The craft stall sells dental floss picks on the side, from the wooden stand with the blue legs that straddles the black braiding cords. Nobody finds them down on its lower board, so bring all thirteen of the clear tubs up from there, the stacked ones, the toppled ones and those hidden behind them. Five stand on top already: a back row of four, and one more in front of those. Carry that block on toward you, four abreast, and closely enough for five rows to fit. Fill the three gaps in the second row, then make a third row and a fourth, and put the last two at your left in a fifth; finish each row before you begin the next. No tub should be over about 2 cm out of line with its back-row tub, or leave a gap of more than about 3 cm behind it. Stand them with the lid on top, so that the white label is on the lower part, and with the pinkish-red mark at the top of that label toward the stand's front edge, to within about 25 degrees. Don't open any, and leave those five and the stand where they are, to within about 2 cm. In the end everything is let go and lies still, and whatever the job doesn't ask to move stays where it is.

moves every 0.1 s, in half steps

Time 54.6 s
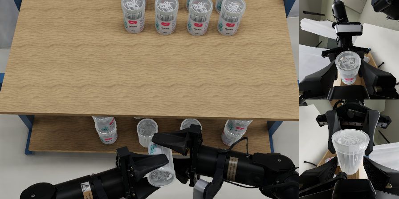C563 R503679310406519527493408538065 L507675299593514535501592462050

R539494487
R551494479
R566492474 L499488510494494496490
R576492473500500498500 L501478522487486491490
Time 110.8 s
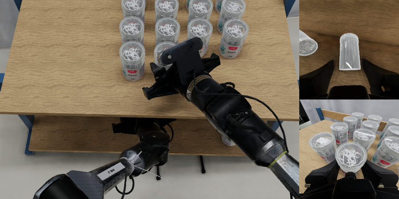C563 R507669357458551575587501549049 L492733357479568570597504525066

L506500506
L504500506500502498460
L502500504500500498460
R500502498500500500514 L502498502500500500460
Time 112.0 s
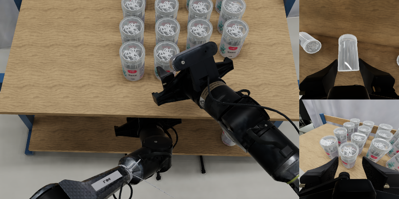C563 R512661349457549576588502548060 L496724350483568571597501523047

R519468431477502520500 L508496408491498489490
R510478437470502526500 L506504404489496483490
R504484442468500530500 L508504404489496477490
R501484448468500532500 L510492406488498469490
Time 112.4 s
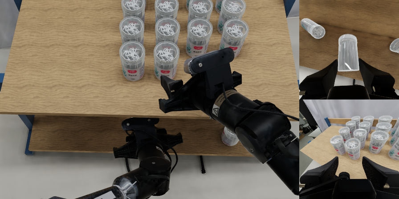C563 R513657340451552570587523545060 L496724336488573568597494524047

R501482452468500532500 L512480409488500465490
R499482454468500532500 L512462417487500461490
R497480454470500532500 L511450423487498459490
R495478456470500532507 L511440433485498457490
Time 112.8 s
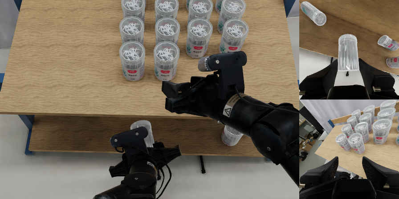C563 R513656336444554563582542538060 L498718325502577564594477525047

R495478456470500532507 L510434439485498457490
R495480456468498534500 L508428444485500457490
R495480456468498534500 L507426448485502457490
R495482454468498534500 L505424454487502457490
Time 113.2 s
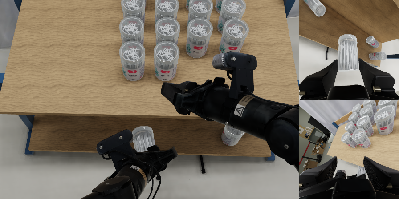C563 R513652330434551555572564527067 L499704316522579558584455530047

R493486453468496532500 L505422458487500455490
R493486453468496532500 L505422460487500455490
R493484453468496534500 L505420462489500455490
R493484453468496534500 L506418466489500455490
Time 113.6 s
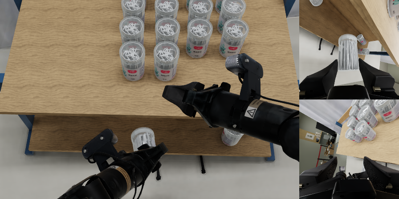C563 R512650326426547549560578516067 L499693311538576554572440535047

R493484453468496534500 L506414470491500453490
R491484451468494534500 L508408474493500453490
R491482451468494534500 L509402479495500452490
R491482451468494534500 L509398481495500452490
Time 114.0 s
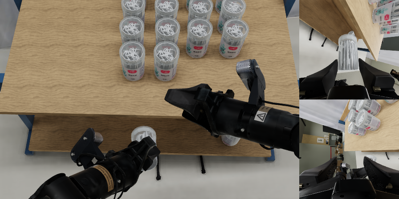C563 R512647320418539542542591499067 L499678306556566550553425541047

R493480453468494534500 L507396482495500452490
R493480453468492534500 L507396484495502452490
R493480453468492534500 L505398482495502452490
R493478451470492534500 L503398482495502452490
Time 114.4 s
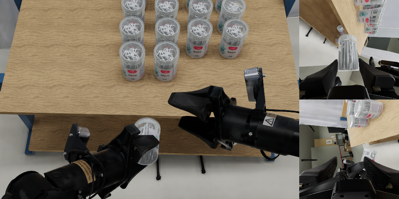C563 R511645316412530536525595483067 L500663305570552549531416544047

R493478451470492534500 L503400480495502452490
R493476453472492534500 L503402480497502454490
R493478455474492532500 L503412482497504458490
R495480462478492525500 L501428484498504466490
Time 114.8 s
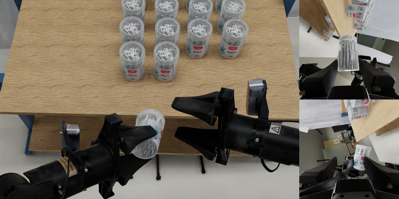C563 R511643312408520533510595470067 L500651304580537548512413547047

R494482466483492521500 L501438486498504472490
R496484468485492519500 L501446486500504476490
R496486470487492517500 L501450486499504478490
R496486472489492515500 L501458486501504482490
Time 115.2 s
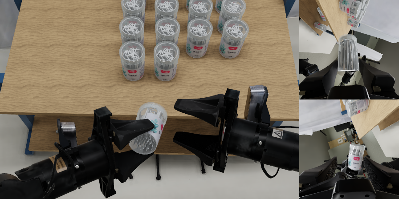C563 R511641310406514532500592461067 L500643303584526548499413549047

R496486474491492513500 L501462486501504484490
R496486474493492512500 L501466488501504486490
R498486474493492512500 L501466488501504486490
R498486474493492512500 L501468486501504486490
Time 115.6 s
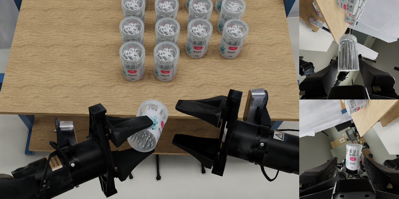C563 R511640309406511532496590457067 L500640303585522547494413550047

R496488476495492510500 L501472486501504488490
R495490478497492508500 L501474488501504490490
R495490478498492506500 L501478490503504492490
R495490478500492504500 L501480490502504494490
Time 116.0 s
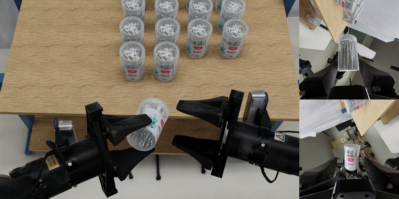C563 R511640308405509531493589455067 L499637303586518547491414550047

R495490480500492504500 L501484488502504494490
R495494482500492504500 L503486488
R497496488500494502500 L503486490
R498498494 L503488490
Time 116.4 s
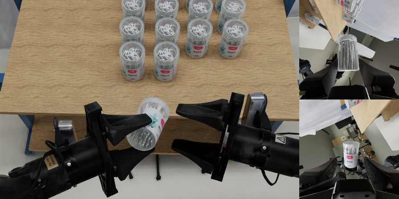C563 R510639306404507528493589454067 L500637302587517547490414550047

L501490490
L500492494
L500496496
hold
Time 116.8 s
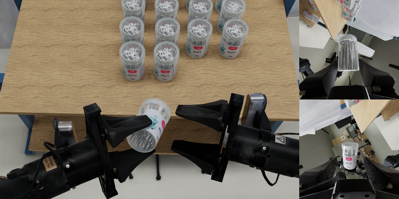C563 R510639306404507528494589454067 L500636301588516546490414550047

hold
hold
R486500505
R471500510
R457502517500502498500
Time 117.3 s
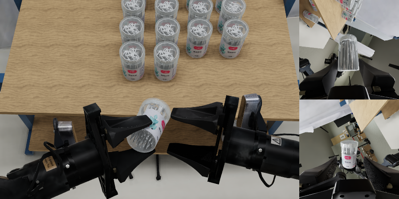C563 R507639304404507525495589455067 L500635301588516546490414550047

R448504529500506498500
R452506531500508498500
R460506529500506500500
R470506526
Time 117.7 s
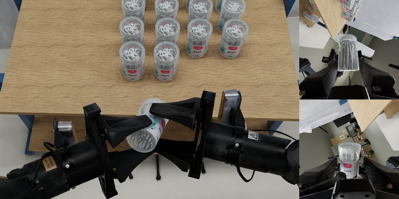C563 R500639307404508526495589455067 L500635301588516546490414549047

R474504522
R485500517
R491500513
R495500512
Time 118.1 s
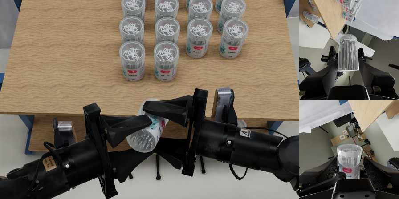C563 R498640308404508526495589455067 L500635301588516546490414549047

R497500512
R497500514
R497500514
R497502510498504500460
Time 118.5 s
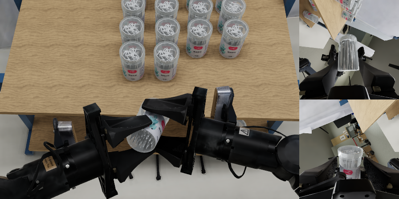C563 R498640309404508527494589455059 L500635301588516546490414549047

R498502506498502500460
R500500502498502500460
R500502502498502500460
R500500502498502500460 L500500500500500500519
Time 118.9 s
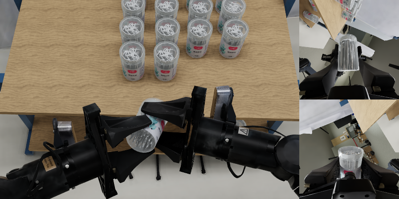C563 R497640309404508528494589455050 L499635301588516546490414549048

R500502502498500500460 L498500498500500500519
L490498495500500500515
L481498491
R500498496 L467500482
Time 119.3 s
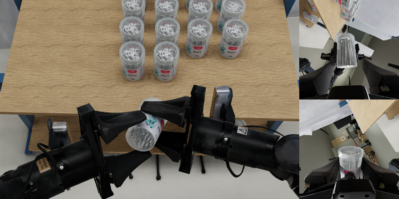C563 R497640309404508528494588454050 L497634300587515547489413549064

R500498496 L460500475
R506502502511502493490 L446506468
R509508511519506487490 L438508464498502506500
R517514519527510482490 L442532474503498518500
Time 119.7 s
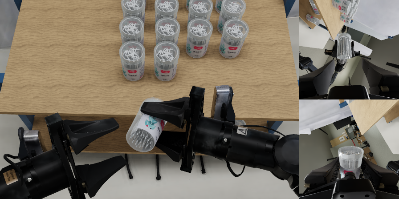C563 R498641310405511529497591458050 L487632296587515548489412547064

R522514526532514478490 L449556487508494529500
R526514530536516476490 L461580507511490539500
R528514530536516474490 L468592522515488545500
R530512530538516474490 L474598532517488549500
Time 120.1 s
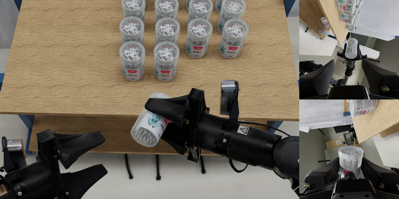C563 R500645315409517538508596475050 L481642296581527553504408540064

R530514530538516474490 L475596538519488547500
R532514532538518474490 L479592543521490548500
R532518532536518474490 L479592543521490548500
R530520530536518472490 L479590545521490548535
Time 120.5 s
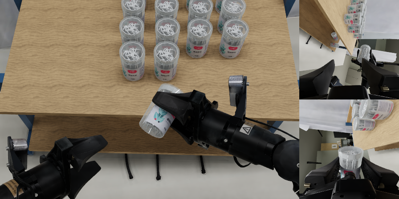C563 R504647319415521548519598491050 L478654300571538559523408531064

R528520528536516472490 L479592547521490546535
R528518528536516472490 L479590547521492546520
R528518528536516474490 L481590547521494546500
R528516528536516474490 L481592547521496546500
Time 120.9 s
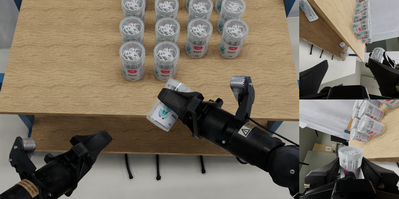C563 R508651325423523559535593509050 L475669306558547567546414520098

R528516528536518474490 L481590547521496546500
R528514526536518474490 L481588545521498546500
R528514526538518474490 L481586545521500544500
R528512526536518474490 L481586545521500542500
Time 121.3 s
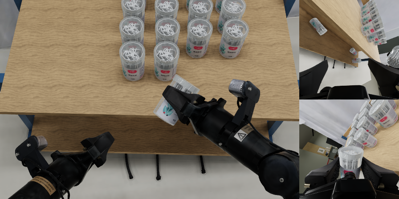C563 R511654330432522570549584522050 L472682313545551573566426512098

R528512526538520474490 L481586545521502540500
R526512524536520474490 L481584543521506540500
R526512524536522472490 L481582541522508538500
R526512526532522470490 L479578543522510536500
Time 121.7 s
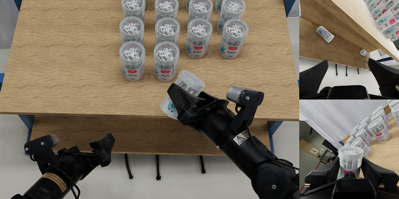C563 R514655333440515579562571534050 L469697320536553577580440503098

R528518530528524470490 L477578543520512535500
R528520530526522468490 L475576544520514535500
R528518528526522468490 L473574544518518533500
R528516526526522466490 L471570546518522533500
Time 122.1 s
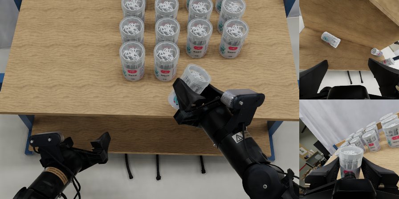C563 R518657338452511587576555535050 L463709328531552580590457493098

R526514524526522464490 L471566546516524531500
R526512524524522464490 L473560550512526529500
R528510524522522463490 L472554552510530529500
R528510524521522463490 L474542560510532527500
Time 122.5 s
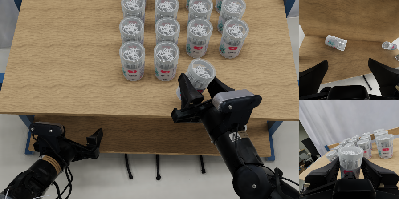C563 R521657341462507592587537533050 L458718336532552579594471481098

R529510522519522463490 L476532563508530527500
R521510513514516473490 L487520543507522518500
R519508511512514477490 L490516535503520514500
R517508511509514479490 L490514533503518512500
